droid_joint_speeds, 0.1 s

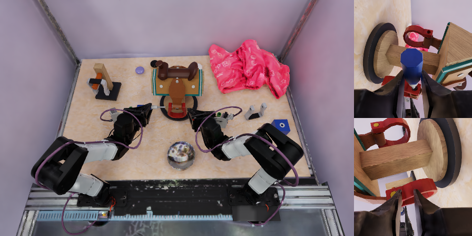R joints 42 92 25 50 27 100, 340 -65 109, 93 23 -28, -28 -3 -96, 20. L joints -29 82 21 46 -17 -97, 354 122 127, 94 -20 -27, 27 0 96, 22. Camera -161 -26 951, 49 2 -87, 0 -100 -3

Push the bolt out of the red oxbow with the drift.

[-0.01, -0.03, -0.01, -0.04, -0.05, 0.00, 0.77, 0.01, -0.01, 0.01, -0.05, 0.03, 0.01, 0.90]
